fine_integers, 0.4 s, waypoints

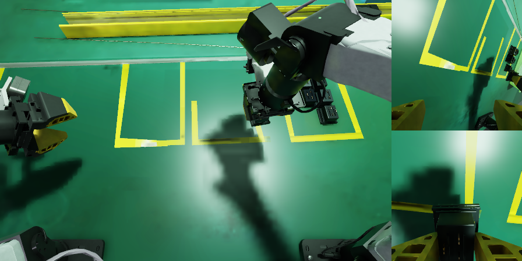R 291 -130 110, 12 0 -99, 17 -98 2, 27. L 242 270 150, 36 -63 -69, 36 -59 72, 60. Camera 52 13 563, 39 0 -92, 0 -100 0
29145,-13027,10974,31126,2761,1911,2739,24166,26997,14997,22622,6277,2445,5958

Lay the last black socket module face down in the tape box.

31026,-28043,7581,31357,839,1500,0,24173,26978,14999,22609,6266,2451,6012
